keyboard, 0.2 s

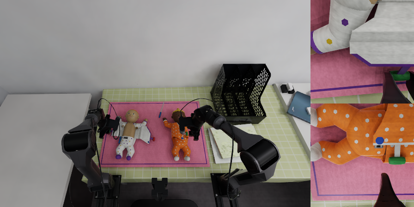R 174 825 337, -10 99 1, 1 -1 100, 37. L -308 905 378, -1 100 1, -13 1 -99, 21. Camera 934, -2 85 53, 100 2 0

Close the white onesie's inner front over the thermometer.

L> d3 r13 s1 x7
